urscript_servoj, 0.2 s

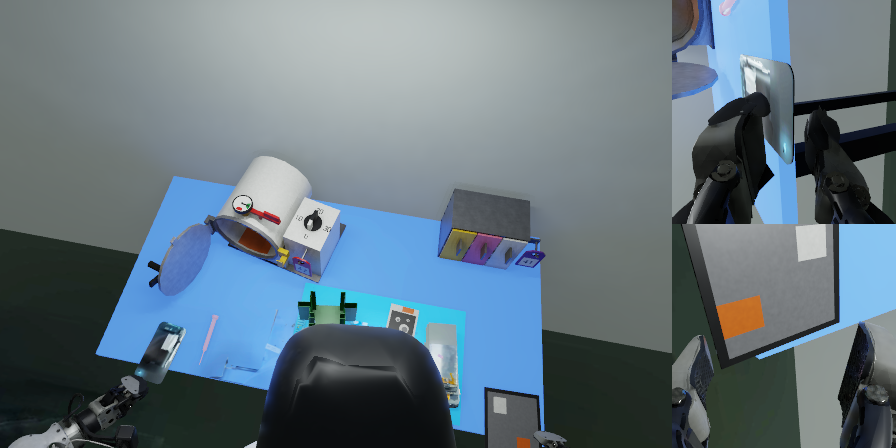R joints -8 55 -36 -127 -110 -11 -21, 137 -430 82, 61 25 -75, 80 -19 57, 80. L joints 123 -23 -77 -68 108 39 53, 233 467 14, 69 -61 -38, -41 11 -91, 20. Camera 64 4 1167, 48 2 -87, 5 -100 1
servoj([-0.1326, 0.9564, -0.6306, -2.2093, -1.9193, -0.1852, -0.3730]) # right
rq_move(85) # right
servoj([2.1523, -0.4073, -1.3407, -1.1924, 1.8824, 0.6872, 0.9320]) # left
rq_move(212) # left

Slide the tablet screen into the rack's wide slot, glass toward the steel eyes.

servoj([-0.0205, 0.9416, -0.8784, -2.0242, -2.0869, 0.1825, -0.5062]) # right
rq_move(213) # left
